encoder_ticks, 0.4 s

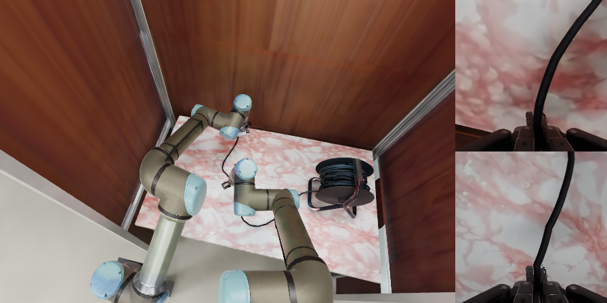R joints 102 -80 120 -144 -82 -29, 486 -30 107, 20 19 -96, -68 74 0, 8. L joints -103 -142 -58 -60 97 -30, 804 11 63, 20 8 -98, -31 95 2, 7. Camera 40 -106 1181, 49 11 -87, 22 -98 0
3208,1133,3412,410,1112,1717,8,874,434,1393,1362,3150,1707,7

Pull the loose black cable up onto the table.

3239,1305,3325,307,1073,1865,2,899,484,1379,1361,3251,1518,0
